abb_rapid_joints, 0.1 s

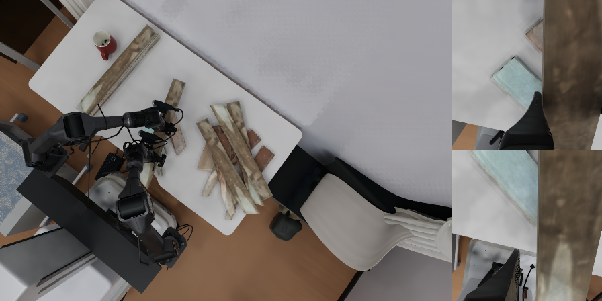R joints 50 123 -71 -2 41 36, 234 -15 115, 0 0 -100, 30 -95 0, 99. L joints -36 140 -103 2 59 -57, 360 24 110, -2 1 -100, 29 -96 -2, 61. Camera 356 -325 1443, 7 5 -100, 59 -81 0
T_ROB_R: MoveAbsJ [50.3,123.2,-70.6,-2.3,41.2,36.2], vmax, fine, tool0;
T_ROB_R: g_MoveTo 99.2;
T_ROB_L: MoveAbsJ [-36.5,139.6,-103.1,2.2,59.4,-56.6], vmax, fine, tool0;
T_ROB_L: g_MoveTo 60.5;

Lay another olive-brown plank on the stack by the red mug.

T_ROB_R: MoveAbsJ [48.4,120.0,-69.7,-2.5,43.8,33.1], vmax, fine, tool0;
T_ROB_R: g_MoveTo 99.5;
T_ROB_L: MoveAbsJ [-35.2,138.5,-101.4,2.5,58.2,-55.1], vmax, fine, tool0;
T_ROB_L: g_MoveTo 20.0;
